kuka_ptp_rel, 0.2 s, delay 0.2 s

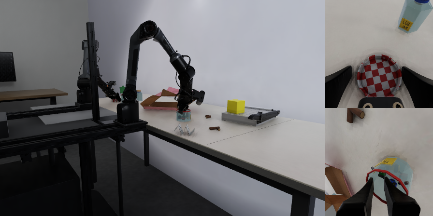R joints -27 101 -42 52 43 -18, 288 -330 46, 34 43 -83, -70 -48 -53, 20. L joints 51 108 -25 55 -38 -12, 286 463 22, 71 6 -70, 7 -100 -1, 96. Camera -471 -1174 271, 58 79 -18, 80 -60 -1

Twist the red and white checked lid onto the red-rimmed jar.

L: PTP_REL {A1 0.24, A2 -0.04, A3 -0.33, A4 1.05, A5 0.14, A6 -0.66}
L: GRIP(70.9)
